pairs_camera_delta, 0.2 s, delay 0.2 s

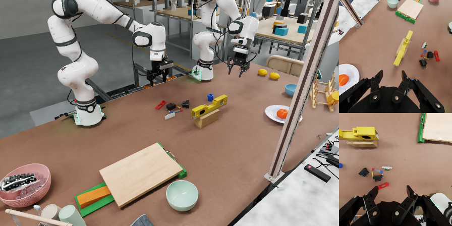R -69 -176 1374, -1 84 55, -77 34 -54, 89. L 413 -243 1432, -27 94 23, -88 -34 34, 64. Camera 857, -1 -84 -55

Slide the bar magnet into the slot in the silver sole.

R: position x=+22 y=-12 z=+66 rotation rx=+0.5 ry=+1.5 rz=+0.0 | L: position x=-30 y=+46 z=+2 rotation rx=-5.7 ry=+7.9 rz=+6.5 grip=-1
